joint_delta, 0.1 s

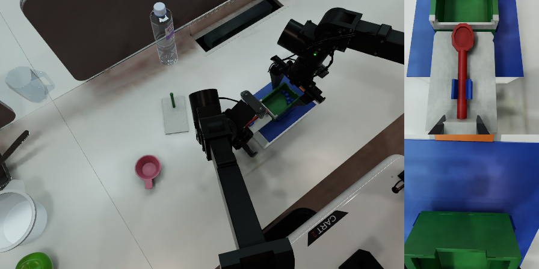R joints 21 120 111 -75 -11 108, 385 -114 108, -2 21 -98, -100 -7 0, 66. L joints -23 110 90 -47 34 58, 375 46 117, 5 -64 -77, -100 -7 0, 24. Camera 206 291 772, 30 -21 -93, -57 -82 0

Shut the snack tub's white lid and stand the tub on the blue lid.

R502498510491507501486 L500500500500500500487
